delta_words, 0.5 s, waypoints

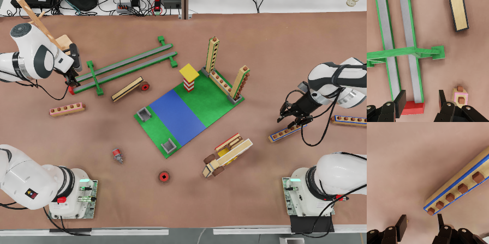R 447 933 344, -39 87 -30, 86 23 -45, 52. L -521 905 560, 3 100 6, 31 4 -95, 53. Camera 1036, -1 94 35, 100 1 0

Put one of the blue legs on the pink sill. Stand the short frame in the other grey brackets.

R right 21 down 14 near 13 tipnear 15 cw 29 tipleft 1 open 1 L left 94 down 24 near 98 tipnear 1 cw 4 tipright 6 open 1
